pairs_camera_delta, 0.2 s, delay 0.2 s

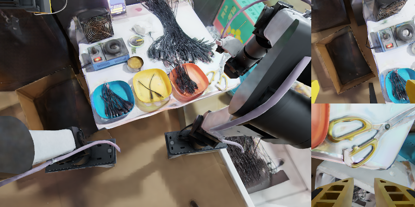R 276 -120 579, 2 21 98, 76 -64 12, 22. L -292 -201 335, -16 -9 98, 99 -7 15, 94. Camera 567, 8 -40 -92

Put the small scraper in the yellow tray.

R: position x=-38 y=-46 z=+1 rotation rx=+2.5 ry=-4.0 rz=-9.1 grip=+1 | L: position x=+0 y=+0 z=+0
